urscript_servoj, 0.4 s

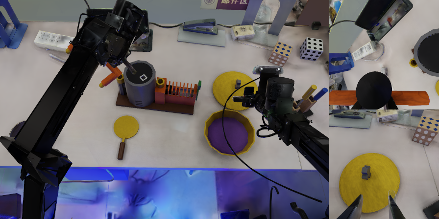R joints 5 92 52 3 4 4, 445 -285 106, 78 0 -62, -2 -100 -2, 33. L joints -29 125 141 -73 -31 25, 489 140 257, 63 23 -74, -48 -64 -60, 19. Camera -11 8 840, 47 -2 -88, -2 -100 1
servoj([0.0895, 1.6064, 0.9041, 0.0459, 0.0611, 0.0670]) # right
rq_move(159) # right
servoj([-0.5033, 2.1768, 2.4599, -1.2825, -0.5438, 0.4411]) # left
rq_move(200) # left

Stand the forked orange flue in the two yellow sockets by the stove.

servoj([0.1387, 1.6774, 0.9877, -0.0129, 0.1414, 0.1300]) # right
rq_move(156) # right
servoj([-0.5815, 2.2064, 2.5479, -1.2409, -0.5682, 0.2280]) # left
rq_move(255) # left
